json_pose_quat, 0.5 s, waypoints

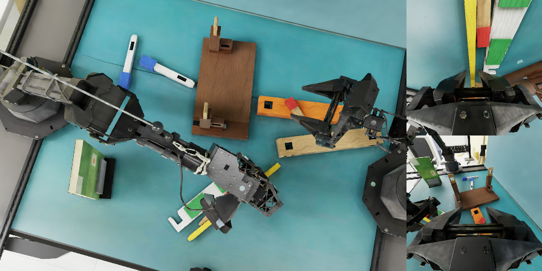R 117 -158 141, 16 93 -33, 98 -17 -1, 65. L -62 -117 17, 22 -17 -96, 59 80 -1, 32. Camera -206 -21 979, 23 6 -97, 26 -97 0
{"right": {"position": [0.117, -0.158, 0.141], "rotation": [0.373, -0.627, -0.523, -0.441], "gripper": 0.065}, "left": {"position": [-0.062, -0.117, 0.017], "rotation": [0.131, 0.309, 0.941, -0.048], "gripper": 0.032}}

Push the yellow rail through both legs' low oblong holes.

{"right": {"position": [0.117, -0.157, 0.142]}, "left": {"rotation": [0.131, 0.309, 0.941, -0.047], "gripper": 0.000}}
